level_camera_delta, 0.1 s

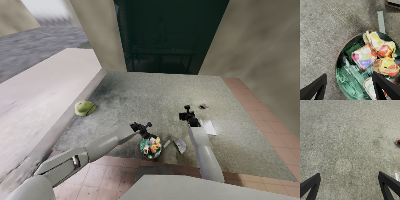R 343 734 428, 8 63 77, 99 -15 2, 89. L -32 847 269, 43 90 8, 55 -18 -82, 68. Base. Camera 1028, 0 77 63, 100 0 0

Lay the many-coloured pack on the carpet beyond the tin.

R500500500500500500501 L505505495503515502499 B500500500
